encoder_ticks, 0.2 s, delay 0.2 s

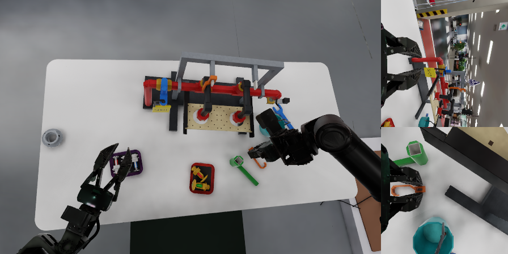R joints -51 -41 60 -88 -104 74 -46, 417 -199 16, 12 6 -99, 46 -89 0, 17. L joints -6 82 -64 -109 49 -46 19, 420 267 181, 89 -44 -11, -44 -90 0, 29. Camera 306 191 850, 24 -17 -95, -7 -98 16
1467,1578,2727,1043,862,2894,1530,17,1978,2982,1318,806,2606,1522,2262,29

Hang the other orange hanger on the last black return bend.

1465,1573,2730,1042,866,2893,1540,0,1978,2982,1318,806,2606,1522,2262,29
